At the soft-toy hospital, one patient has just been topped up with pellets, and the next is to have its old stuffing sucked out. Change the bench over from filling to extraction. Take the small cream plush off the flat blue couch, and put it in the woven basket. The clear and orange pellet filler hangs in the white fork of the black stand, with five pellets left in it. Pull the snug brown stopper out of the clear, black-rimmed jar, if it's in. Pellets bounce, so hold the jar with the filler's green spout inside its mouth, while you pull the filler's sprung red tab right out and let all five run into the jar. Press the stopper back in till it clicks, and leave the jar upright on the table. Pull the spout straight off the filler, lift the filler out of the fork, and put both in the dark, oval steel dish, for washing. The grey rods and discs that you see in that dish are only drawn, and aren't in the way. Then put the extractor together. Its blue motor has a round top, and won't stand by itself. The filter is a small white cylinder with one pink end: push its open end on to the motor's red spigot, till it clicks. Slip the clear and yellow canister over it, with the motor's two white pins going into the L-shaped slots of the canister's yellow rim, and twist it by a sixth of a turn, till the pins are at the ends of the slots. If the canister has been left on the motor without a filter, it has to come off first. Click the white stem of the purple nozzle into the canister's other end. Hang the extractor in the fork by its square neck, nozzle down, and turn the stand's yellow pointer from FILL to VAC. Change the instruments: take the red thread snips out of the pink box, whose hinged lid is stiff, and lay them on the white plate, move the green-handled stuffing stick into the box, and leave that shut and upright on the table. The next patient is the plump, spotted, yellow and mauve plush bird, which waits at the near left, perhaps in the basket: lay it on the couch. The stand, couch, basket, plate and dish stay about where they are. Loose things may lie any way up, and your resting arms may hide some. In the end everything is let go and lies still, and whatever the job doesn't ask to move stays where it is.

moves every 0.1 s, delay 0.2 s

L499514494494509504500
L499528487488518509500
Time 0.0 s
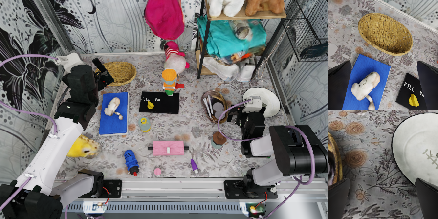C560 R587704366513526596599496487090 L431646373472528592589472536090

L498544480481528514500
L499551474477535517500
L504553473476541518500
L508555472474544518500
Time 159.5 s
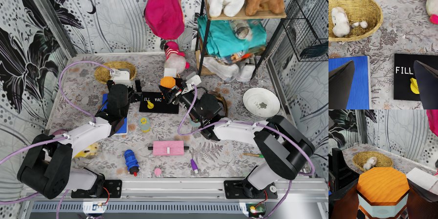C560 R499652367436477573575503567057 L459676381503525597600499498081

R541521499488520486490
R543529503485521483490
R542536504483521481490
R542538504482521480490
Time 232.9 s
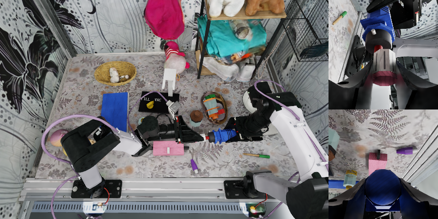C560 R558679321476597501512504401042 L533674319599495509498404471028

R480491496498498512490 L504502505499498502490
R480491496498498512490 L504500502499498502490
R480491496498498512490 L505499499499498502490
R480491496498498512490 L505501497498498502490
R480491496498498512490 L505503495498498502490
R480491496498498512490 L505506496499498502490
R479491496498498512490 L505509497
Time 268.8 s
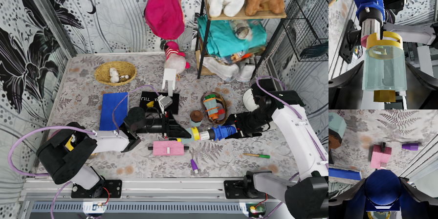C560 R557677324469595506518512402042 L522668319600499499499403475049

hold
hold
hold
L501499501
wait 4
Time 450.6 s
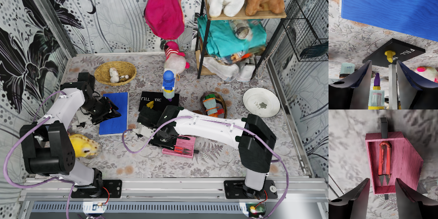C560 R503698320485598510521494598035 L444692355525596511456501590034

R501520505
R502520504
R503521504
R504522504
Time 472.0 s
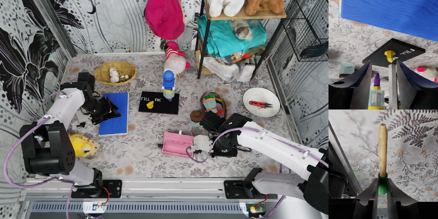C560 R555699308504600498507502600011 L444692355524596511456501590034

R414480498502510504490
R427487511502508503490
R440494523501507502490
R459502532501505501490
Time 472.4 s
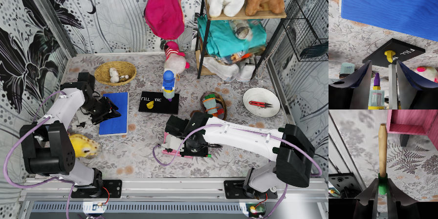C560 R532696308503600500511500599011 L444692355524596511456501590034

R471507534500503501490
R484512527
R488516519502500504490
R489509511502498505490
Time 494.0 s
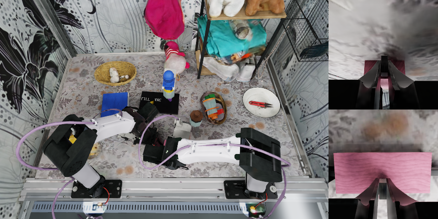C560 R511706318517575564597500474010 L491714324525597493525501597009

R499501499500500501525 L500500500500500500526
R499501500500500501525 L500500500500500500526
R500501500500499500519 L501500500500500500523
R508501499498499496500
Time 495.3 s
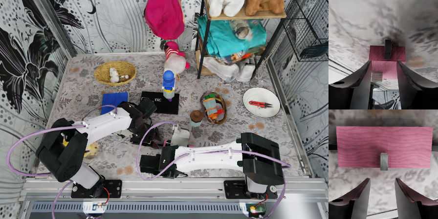C560 R510703309515578561597501475034 L488704324522597492523503597035

R540458516504500499500 L410482491490504535521
R533473515504500495500 L406483489489505538535
R525484514504499493500 L405482489488505539521
R517489512504499493500 L409482491488505538518
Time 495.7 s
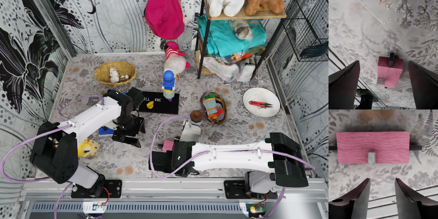C560 R516692309511578561596507474034 L467697326498599487519513597069

R515490512504499494500 L413482492489505536500
R514489512504499494500 L422482494490506532500
R514489512504499495500 L429482495491506529500
R513489512504499495500 L441482497492506525500
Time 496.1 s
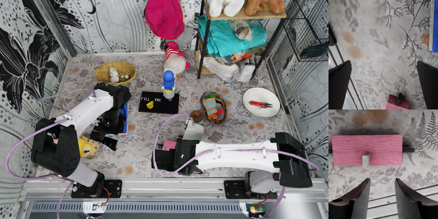C560 R518691309512578561596505474034 L443694324466591476511529595089

R513489512504499495500 L449483498493505522500
R513489512504499495500 L465486499495505515500
R513489512504499495500 L477488500497504510500
R513489512504499495500 L486490500498504506500
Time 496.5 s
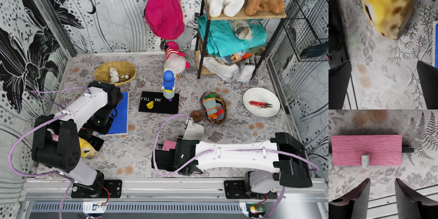C560 R518691309513578561596505474034 L428692323447580471506537593089

R513489512504499495500 L490491500498503504500
R511489511504499496500 L492492499498502503500
R508490509504499498500 L492492499498502503500
R504491507504499499500 L493492499498502503500
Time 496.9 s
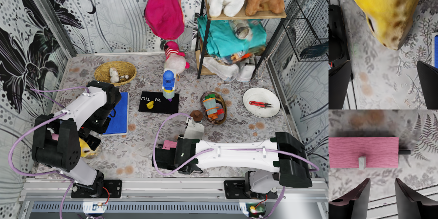C560 R520691310515578561596502474034 L425691323443577472506538592089

R501494505503499500500 L493492499498502503500
R499497504 L493492499498502503500
R498498503 L493492499498502503500
R498498503 L493492500498502503500
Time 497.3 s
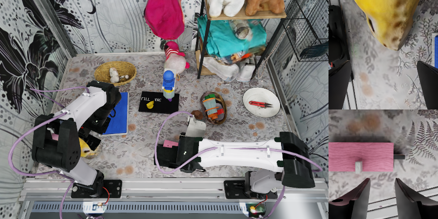C560 R522689311516577562597500475034 L425691323443577472506538592089

R498498503 L494493500498502502500
R498498503 L496495501
R498498503 L497497501
R498498503 L498497501
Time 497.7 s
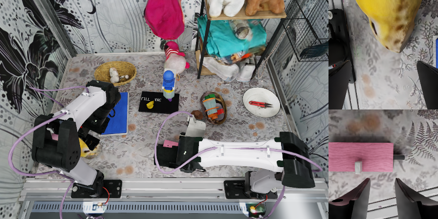C560 R522689311516577562597500475034 L424690323442576471506539592089

R498498502 L498497501
R498499501 L498497502
R498499501 L498498502
R498499501 L498498502
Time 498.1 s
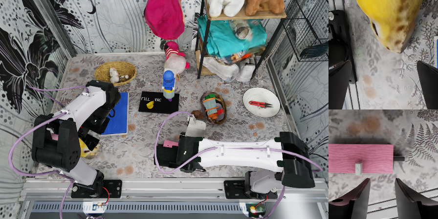C560 R522689312516576563597500475034 L424690323441576471506540591089

R498499501 L498498502
R498499501 L498498502
R497499500 L499498502
R497499500 L499498502
R497499500
R497499500
R498499500
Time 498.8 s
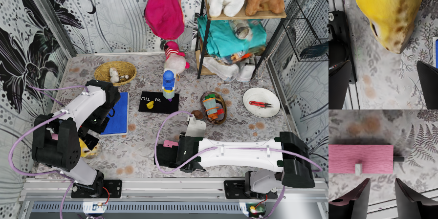C560 R522689312516576563597500475034 L423689323441576471506540591089

R497499500 L494508499495496500492
R498499500 L489517498489492499493
R498499500 L485525496485490499494
R498499500 L486529496485490498500
R498499500 L493521499491494497500
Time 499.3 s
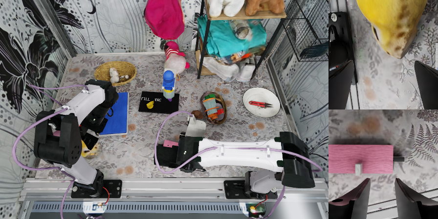C560 R522689312516576563597500475034 L420693322443571459500549587082

R498499500 L496519498497496497493
R498499500 L497518497500498497493
R498499500 L498517496501498498494
R498499500 L497519492
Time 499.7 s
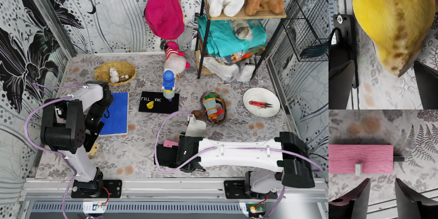C560 R522689312516576563597500475034 L417698322446568451496556582076

R498499500 L498518490
R498499500 L497518490
R498499500 L498514492
R498499500 L498514492
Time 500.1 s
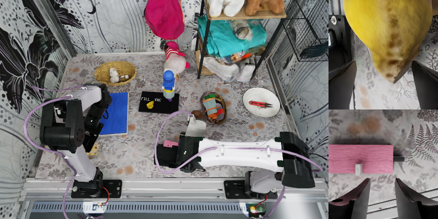C560 R522688312516576563597500475034 L415701321447569451496556583075

R498500500 L497514491
L497515490
L497514490
L498511491
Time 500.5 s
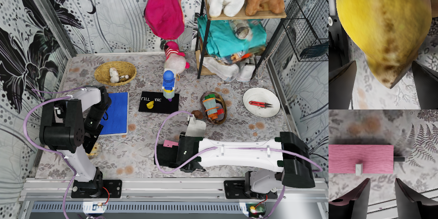C560 R522689312516576563597501475034 L415703321447569451496556583075

L498508492
L499507492
L499506492
L500506492
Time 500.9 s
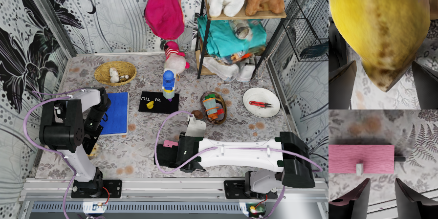C560 R522689312516576563597501475034 L414705321447569451496555583075

L500506492
L500506492
L500506492
L500506492
L500505493
L500503496
L500502498
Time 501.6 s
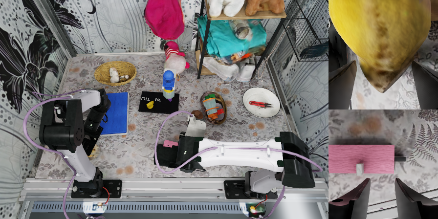C560 R521689312515576564597501475034 L414706319447569450496556583075

hold
hold
hold
hold
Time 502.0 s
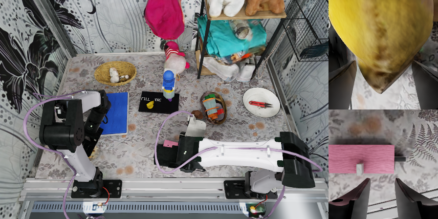C560 R521689312515576564597501475034 L414706319447569450496557582075

L500499500500500500460
L500499500500500500460
L500499500500500500460
L501501502501500500460
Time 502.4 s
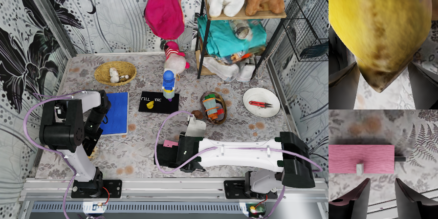C560 R521688312515576564597501475034 L414706318447568449496558582055

L500501502501500500460
L500501502501500500460
L500501502502500500460
L500501502
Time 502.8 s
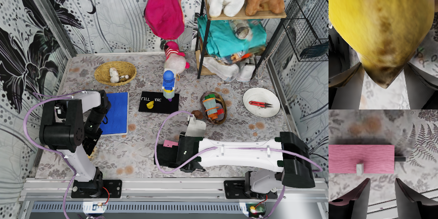C560 R521688312515576564597501475034 L414706318447568449496558582053

L500501502
L501501502
L501501502
L500501502
L500501502
L500501502
L500501502
L501501502
L501501502
L500501502
L500501502
L500501502
L500493503
L500485504
L500477504
L500470505501500500460
L500473505500500500460
L500477503499500500460
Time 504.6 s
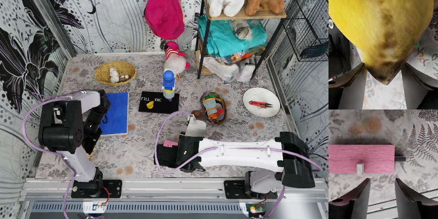C560 R521688312515576564597501475034 L414705318447569450496557582045

L500482499498500500460
L500484498498500500460
L500485499
L500485500
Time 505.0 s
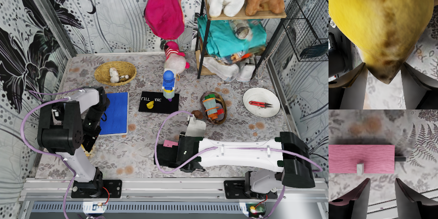C560 R521688312515576564597501475034 L414702319447569451496556583044

L500485500
L500485500
L500485500
L500485500
L500487500
L500490499
L500494498
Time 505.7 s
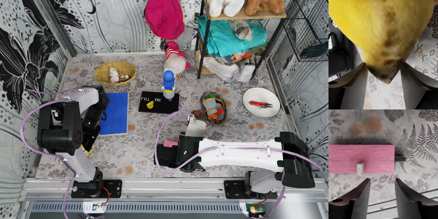C560 R521688312515576564597501475034 L414700320447569451496556583043

L500497498
hold
hold
hold
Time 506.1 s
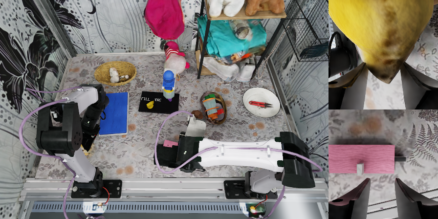C560 R521688312515576564597501475034 L414699319447569450496556582043

hold
hold
hold
hold
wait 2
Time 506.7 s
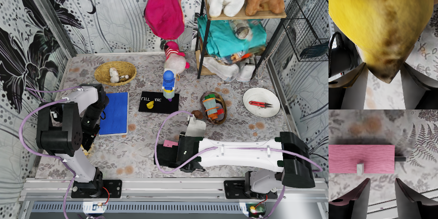C560 R521688312515576564597501475034 L414698319447569450496557582042

L501492502
L501483505
L506479511500506500490
L511478513500512500490
L520484517498524500490
L527488520496535501490
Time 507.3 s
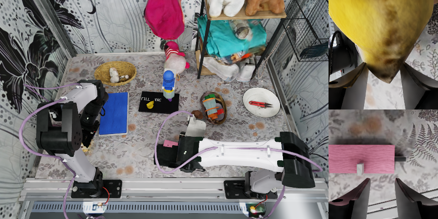C560 R521688312515576564597501475034 L415695323447570453497554584042

L531491525495543502490
L531494530496546503490
L529497534498546503490
L529500539500545503490
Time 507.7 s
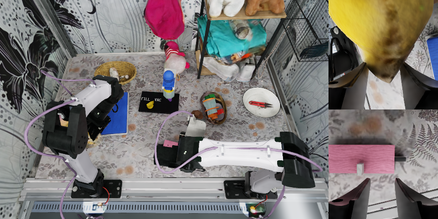C560 R521688312515576564597501475034 L424691330435571472525555580042

L527503541501543502490
L527504542503540502490
L525505540504536501490
L524504538505532500490
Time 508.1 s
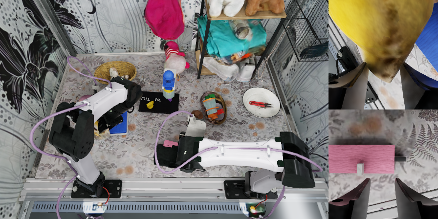C560 R521688312515576564597501475034 L433690337428570499556558559042

L519511532505524500490
L514518525506517500490
L509521518506511500490
L505524512505507501490
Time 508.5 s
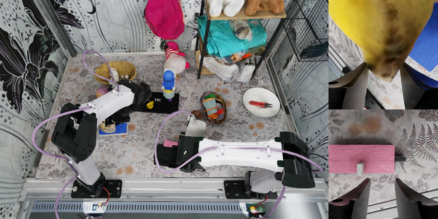C560 R521688312515576564597501475034 L438691345431570518570558541042

L504524509505505501490
L504524509505503501490
L504521508505503501490
L504517508504503501490
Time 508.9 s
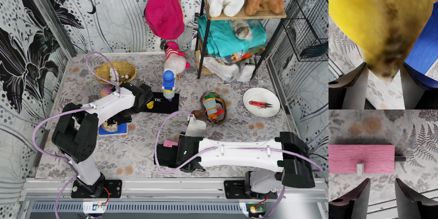C560 R521688312515576564597501475034 L439695346433570523573557538042

L503514507504503501490
L503513506503502502490
L503513505503502502490
L502512505503502502490
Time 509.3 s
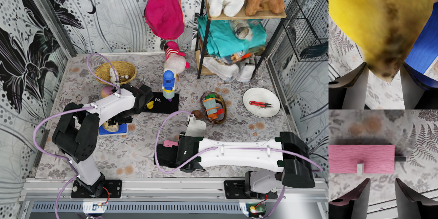C560 R521688312515576564597501475034 L440697347433571524573556538042

L502512505503502502490
L502512505503502502490
L502512505503502502490
L502512505503502502490
L502512505503502502490
L503511504503502501490
L503509503
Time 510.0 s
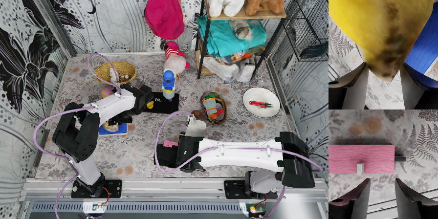C560 R521688312515576564597501475034 L439697347432569525573557538041

L504507503
L504507502
L504506502
L504506501
